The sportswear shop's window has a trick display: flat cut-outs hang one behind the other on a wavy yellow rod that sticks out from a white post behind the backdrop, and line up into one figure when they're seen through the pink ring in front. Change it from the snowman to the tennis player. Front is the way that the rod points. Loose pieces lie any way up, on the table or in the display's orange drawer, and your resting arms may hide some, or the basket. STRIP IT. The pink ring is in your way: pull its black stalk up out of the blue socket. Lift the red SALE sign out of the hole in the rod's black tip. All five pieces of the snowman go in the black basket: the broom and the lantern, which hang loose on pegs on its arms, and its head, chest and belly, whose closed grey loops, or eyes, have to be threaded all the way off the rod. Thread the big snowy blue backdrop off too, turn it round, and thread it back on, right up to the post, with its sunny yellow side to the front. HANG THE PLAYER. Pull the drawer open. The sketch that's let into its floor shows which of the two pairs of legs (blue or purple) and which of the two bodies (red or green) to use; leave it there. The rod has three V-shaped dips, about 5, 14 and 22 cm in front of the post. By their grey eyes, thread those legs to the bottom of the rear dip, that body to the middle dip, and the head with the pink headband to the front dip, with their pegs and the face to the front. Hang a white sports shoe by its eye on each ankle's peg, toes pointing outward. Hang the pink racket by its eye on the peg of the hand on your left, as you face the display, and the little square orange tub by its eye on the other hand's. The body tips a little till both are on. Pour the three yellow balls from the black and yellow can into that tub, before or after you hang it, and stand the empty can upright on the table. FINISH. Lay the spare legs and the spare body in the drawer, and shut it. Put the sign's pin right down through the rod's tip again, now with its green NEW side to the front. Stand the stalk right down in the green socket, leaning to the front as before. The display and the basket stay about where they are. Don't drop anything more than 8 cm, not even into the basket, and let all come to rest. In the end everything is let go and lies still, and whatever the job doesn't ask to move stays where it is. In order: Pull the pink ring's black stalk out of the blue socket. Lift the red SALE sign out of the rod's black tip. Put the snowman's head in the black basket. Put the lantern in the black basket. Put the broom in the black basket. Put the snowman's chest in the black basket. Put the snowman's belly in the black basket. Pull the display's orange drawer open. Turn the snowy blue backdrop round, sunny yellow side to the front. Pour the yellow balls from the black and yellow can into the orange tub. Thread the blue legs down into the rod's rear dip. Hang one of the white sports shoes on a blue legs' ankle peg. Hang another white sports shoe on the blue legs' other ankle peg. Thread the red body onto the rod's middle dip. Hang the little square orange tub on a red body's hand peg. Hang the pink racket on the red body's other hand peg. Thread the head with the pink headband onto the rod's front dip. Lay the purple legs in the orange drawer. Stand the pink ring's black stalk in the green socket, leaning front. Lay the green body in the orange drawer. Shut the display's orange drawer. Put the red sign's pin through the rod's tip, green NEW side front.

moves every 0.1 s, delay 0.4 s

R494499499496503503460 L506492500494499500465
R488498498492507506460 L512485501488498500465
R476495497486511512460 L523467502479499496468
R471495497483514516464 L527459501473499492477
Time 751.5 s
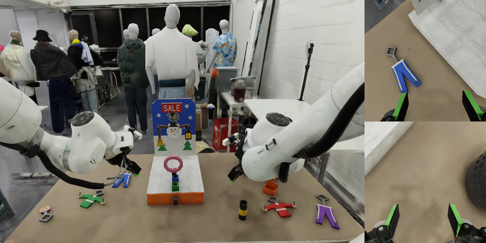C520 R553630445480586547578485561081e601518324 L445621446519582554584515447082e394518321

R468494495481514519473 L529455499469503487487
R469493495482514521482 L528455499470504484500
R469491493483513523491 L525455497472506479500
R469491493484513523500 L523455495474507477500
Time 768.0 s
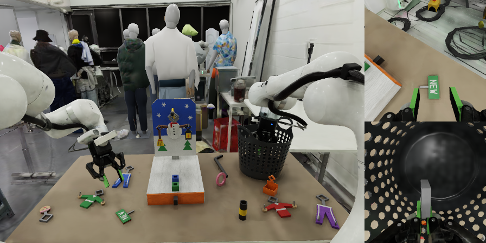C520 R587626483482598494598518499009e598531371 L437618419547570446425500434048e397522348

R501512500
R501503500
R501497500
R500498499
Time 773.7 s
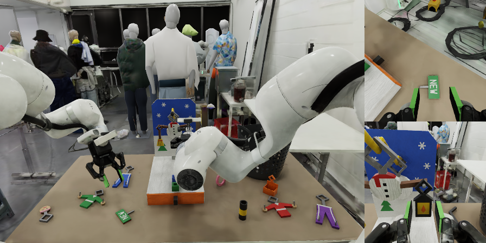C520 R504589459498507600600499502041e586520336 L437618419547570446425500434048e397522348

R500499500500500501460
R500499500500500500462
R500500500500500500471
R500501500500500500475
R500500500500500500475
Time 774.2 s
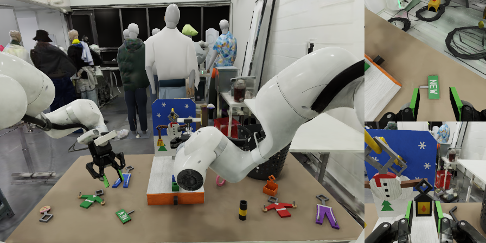C520 R504589459498507600600500502034e586520336 L437618419547570446425500434048e397522348

R500500501500500500475
hold
R501497500
R502495499
R503493498
R504493498
R504494498
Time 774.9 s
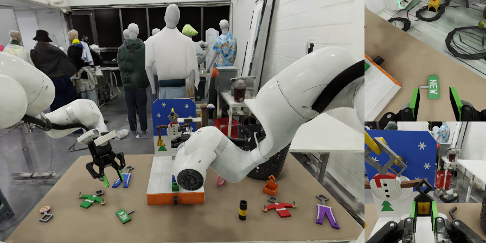C520 R504589459498507600600500502025e587519336 L437618419547570446425500434048e397522348

R503494499
R503494498
R503494498
R503495495
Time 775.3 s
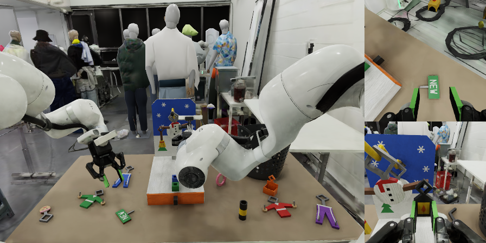C520 R505586458498507600600500502025e588519334 L437618419547570446425500434048e397522348

R502497493
R501499489
R500499487
R500499486
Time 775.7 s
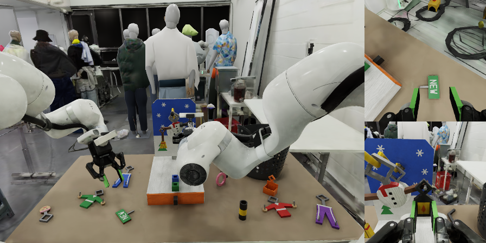C520 R506584458498507600600500502025e589519332 L437618419547570446425500434048e397522348

R501498486
R501499491
R501499496
hold
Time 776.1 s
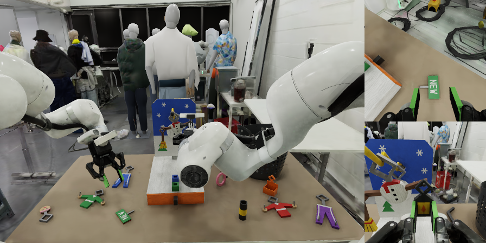C520 R506584453498507600600500502025e590518330 L437618419547570446425500434048e397522348

hold
hold
hold
hold
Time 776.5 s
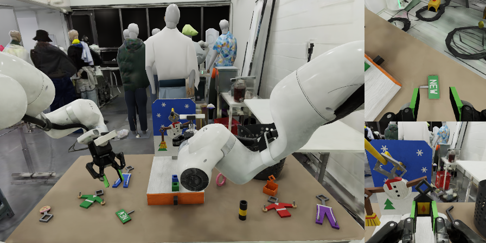C520 R506583450498507600600500502025e591518327 L437618419547570446425500434048e397522348

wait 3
R506495497498503505490
R511490493497507510490
R520483490495512517490
R526481489493515522490
R529482497490517524490
R528483503489517525490
R528489512489517525490
R528491515489517525490
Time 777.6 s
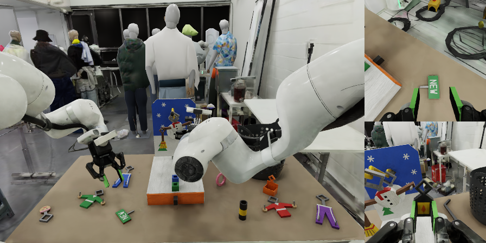C520 R512579448509513599598519489025e594518323 L437618419547570446425500434048e397522348

R528492518490517525490
R528492520490517525490
R529496523490518524490
R529498525490518524490
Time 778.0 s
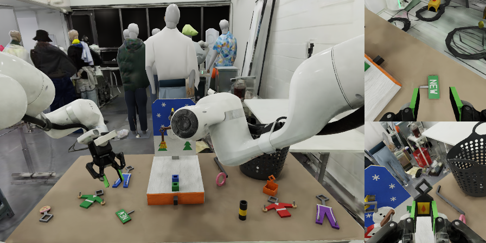C520 R524573451525535590578548460025e598518320 L437618419547570446425500434048e397522348

R529499526491519524490
R530499526491520524490
R532502527491520524490
R532503528492520524490
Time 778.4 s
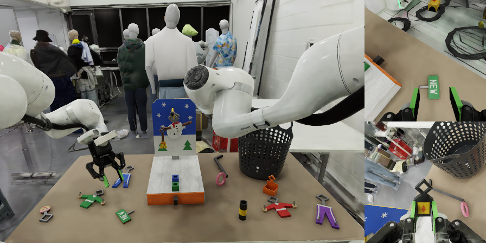C520 R537570460530558575543562435025e598518324 L437618419547570446425500434048e397522348

R533506528493520523490
R533508527493521523490
R534511528492521523490
R535512529492521523490
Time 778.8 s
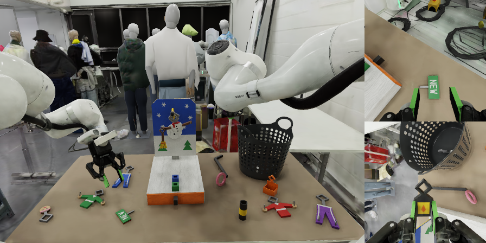C520 R548571469527576560504561421025e597518330 L437618419547570446425500434048e397522348

R534516530493521524490
R533519530493521524490
R533524529493520524490
R532526529493520524490
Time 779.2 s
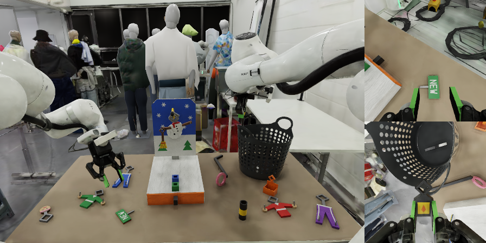C520 R565575482513590541455542421025e597519342 L437618419547570446425500434048e397522348

R524537523491515518490
R516545518489510513490
R504553510487505506490
R502555506487501501490
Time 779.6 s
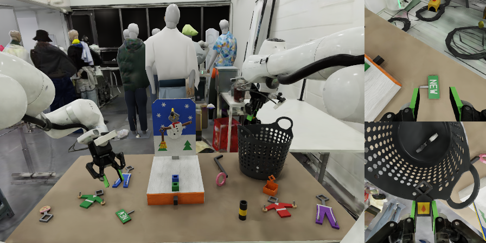C520 R579585495491595530423512438025e597523355 L437618419547570446425500434048e397522348

R500556503486500499490
R501556504487500499490
R502552504489501500490
R502546504491501500490
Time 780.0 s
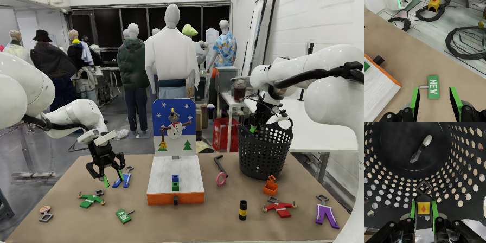C520 R584603500479596517415491448025e597529369 L437618419547570446425500434048e397522348

R501535502495500500490
R501529502
R501523501
R501522500
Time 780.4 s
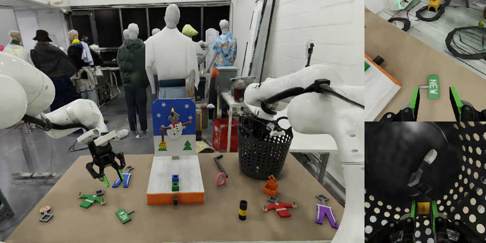C520 R584630501481598497415482450025e595541384 L437618419547570446425500434048e397522348

R502517499
R502509499
R502498501
R501495500
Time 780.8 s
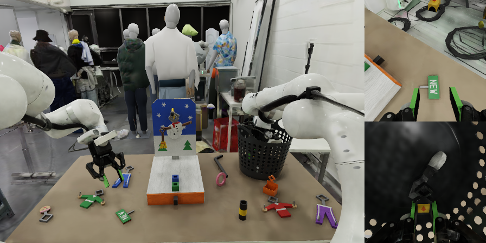C520 R584640502481598494415481450025e595546388 L437618419547570446425500434048e397522348

hold
hold
hold
hold
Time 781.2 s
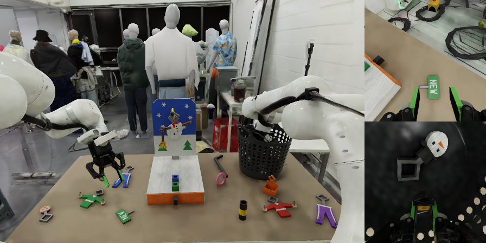C520 R584644501481598494415481450025e595547389 L437618419547570446425500434048e397522348

hold
R500500500499501500520
R501500500499501500520
R500486500500500500520
R500473501500500500513
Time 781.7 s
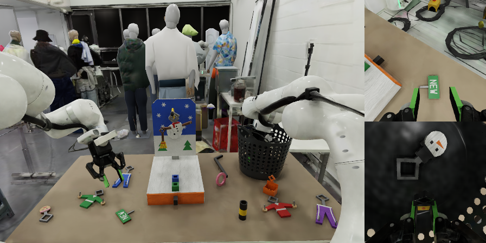C520 R584644501481598494415481451025e595547389 L437618419547570446425500434048e397522348

R500451498503500500505
R501440498507500500500
R501435495512500500500
R500437494514500500500
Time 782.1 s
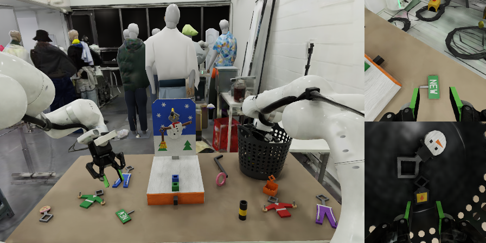C520 R584643502481598494415481451041e595547389 L437618419547570446425500434048e397522348

R500440494515500500500
R500439494515499501500
R490444482514492501500
R480451470514485502500
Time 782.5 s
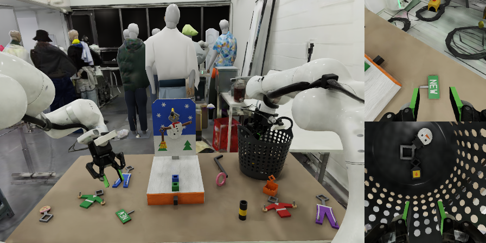C520 R584615502480598507415487449045e596536377 L437618419547570446425500434048e397522348

R469460461515481499500
R468464459516480495500
R465474457517480488500
R464479457519480484500
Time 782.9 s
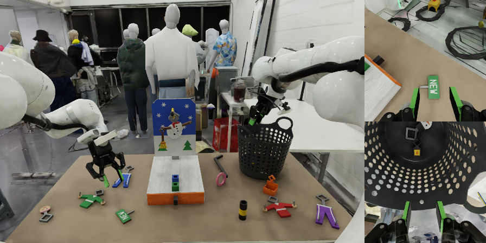C520 R581589497477594526420497440045e598525359 L437618419547570446425500434048e397522348

R465488457519482482500
R467491458519484480500
R469495460519485478500
R469498461519486478500
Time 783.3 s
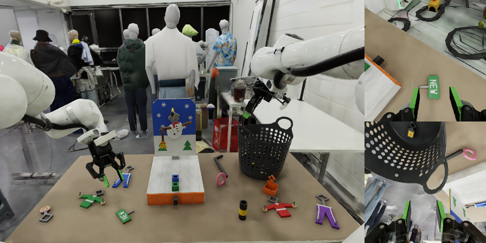C520 R567574480477588541444523420045e601518335 L437618419547570446425500434048e397522348

R471501462518487478500
R471501464518487477500
R469501466518488477500
R470501467519489477500
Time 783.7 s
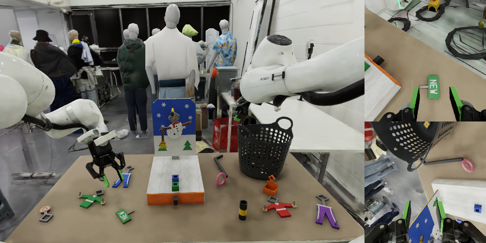C520 R554570465487580559473554420045e604518315 L437618419547570446425500434048e397522348

R469503470519489476500
R468504472518490476500
R465504477517490476500
R463504481517490475500
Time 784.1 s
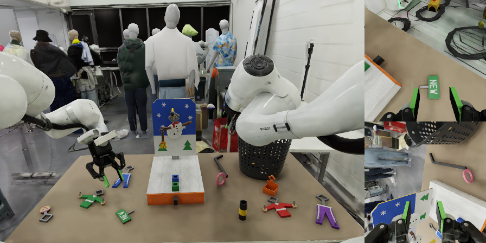C520 R539570447498561579516578440045e599524296 L437618419547570446425500434048e397522348

R460507487516491474500
R458509493516491474500
R453511502514491473500
R451513509512492472500
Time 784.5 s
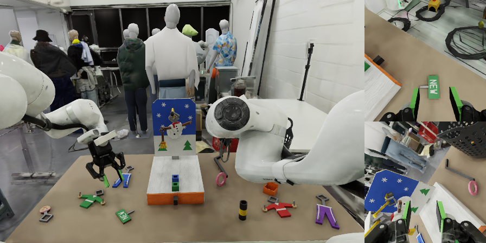C520 R524572435501538592555577467045e587533282 L437618419547570446425500434048e397522348

R448517518510493471500
R445519524509494471500
R452521527507496474500
R455519527505497478500
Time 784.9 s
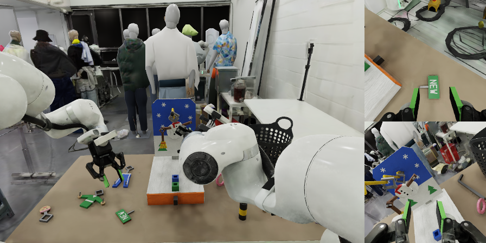C520 R506577432499517598585552492045e569544277 L437618419547570446425500434048e397522348

R469510518503498485500
R479506512502499490500
R492500504501500496500
R497497501
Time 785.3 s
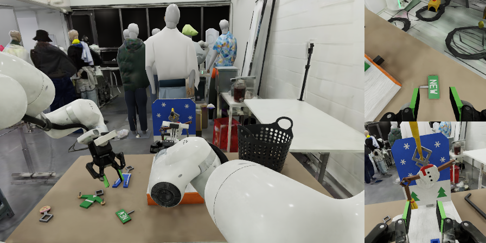C520 R486587441496507600599513503045e549553284 L437618419547570446425500434048e397522348

R500496500
R500496500
R500497499
R500497499
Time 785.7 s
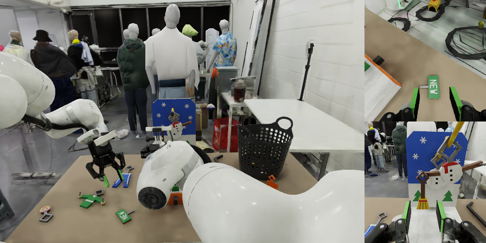C520 R478590445495505600600500505045e542556290 L437618419547570446425500434048e397522348

R500498499
R500499500
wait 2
R500500512501500499483
R499501523501501498483
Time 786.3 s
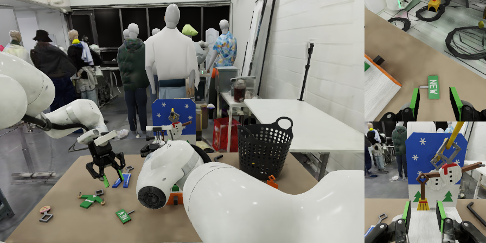C520 R479589445495505600600501505045e542556290 L437618419547570446425500434048e397522348

R497502529501501498485
R496502525501500499495
R497500517
R498502515
R498501509
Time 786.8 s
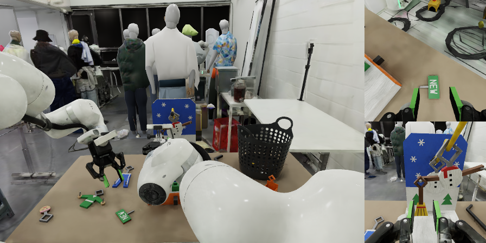C520 R479589450496504600600499504031e540557293 L437618419547570446425500434048e397522348

R498501504
hold
hold
hold
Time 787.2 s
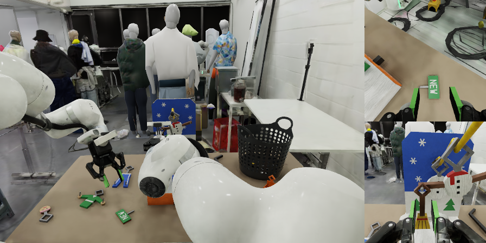C520 R478590458497503600600499503028e535560298 L437618419547570446425500434048e397522348

hold
hold
R499500501500500500472
R499500501500500500472
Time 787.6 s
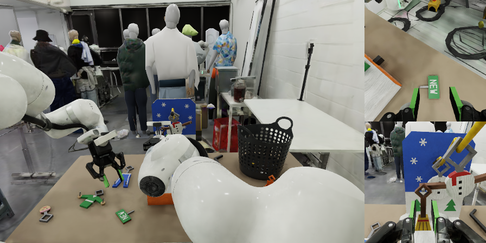C520 R478590458496503600600499504028e535560299 L437618419547570446425500434048e397522348

R500500501500500500474
R500500500499500500483
R500500500499500500491
R500500500500500500491
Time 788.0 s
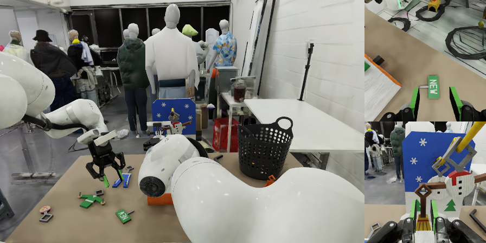C520 R478590458496503600600499504021e535560299 L437618419547570446425500434048e397522348

R500500499500500500491
hold
hold
hold
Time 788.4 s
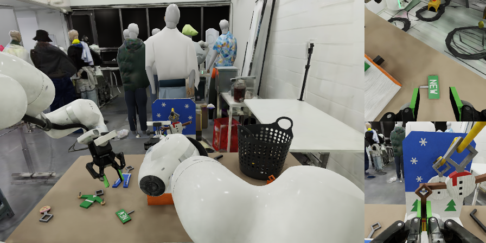C520 R478590458496504600600499504008e535560299 L437618419547570446425500434048e397522348

R499497499
R497494498
R495491497
R496491498
R496492498
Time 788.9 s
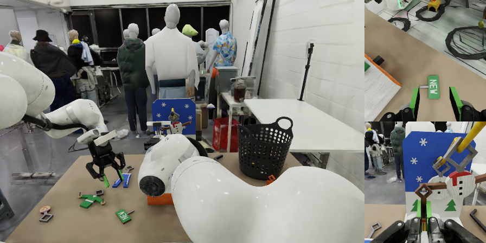C520 R478590458496504600600499504008e535560299 L437618419547570446425500434048e397522348

R496492498
R497493495
R500496493
R502498490
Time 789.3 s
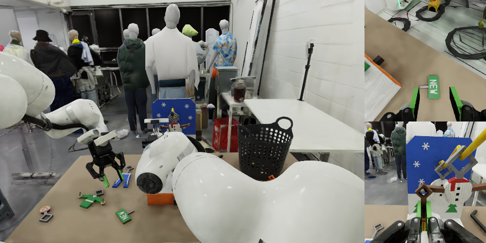C520 R476587457496504600600499504008e536558299 L437618419547570446425500434048e397522348

R502498488
R501497487
R501498486
R501499492
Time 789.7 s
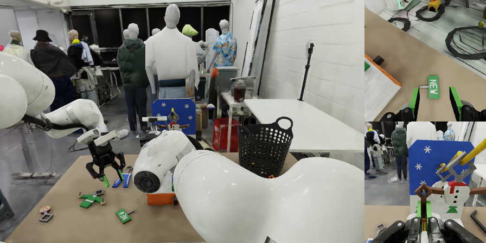C520 R475585455496504600600499504008e538556298 L437618419547570446425500434048e397522348

R501499497
R502499502
R501499502
hold
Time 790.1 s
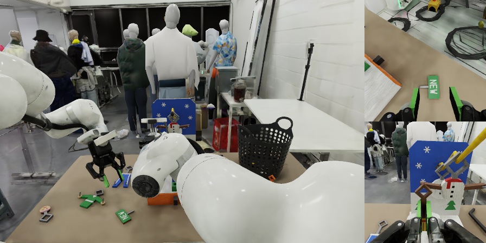C520 R475584450496504600600499504008e540556295 L437618419547570446425500434048e397522348

hold
R497487500498501502491
R495475500496502504491
R492454499492503506491
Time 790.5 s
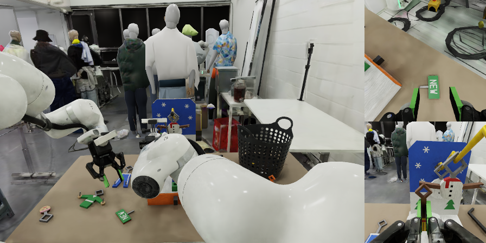C520 R476584449496504600600499504008e540556294 L437618419547570446425500434048e397522348

R491445498490504508491
R495438500488506512491
R500438503487507514491
R513443509485509517491
R523446514484511521491
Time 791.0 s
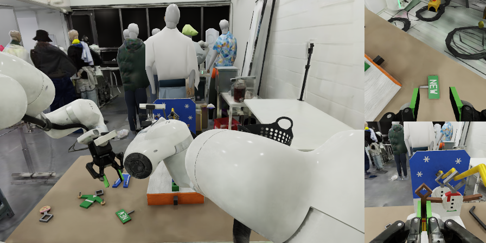C520 R473571449498511599600507501008e547545299 L437618419547570446425500434048e397522348

R538463520484514522491
R546476522484515523491
R554496523484516522491
R556503524485517522491
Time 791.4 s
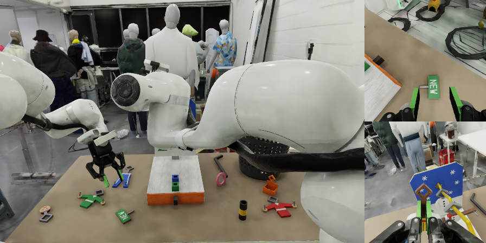C520 R476546452504531595595529486008e560530311 L437618419547570446425500434048e397522348

R557513523487518520491
R555517521488517518491
R554523519488517517491
R554525519488517516491
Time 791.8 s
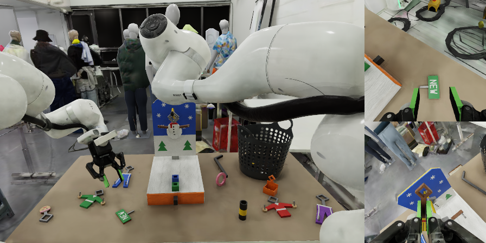C520 R496538463510555583574551457008e569524323 L437618419547570446425500434048e397522348

R554527518488517515491
R553528516488517515491
R553530516488518515491
R553530516488518515491
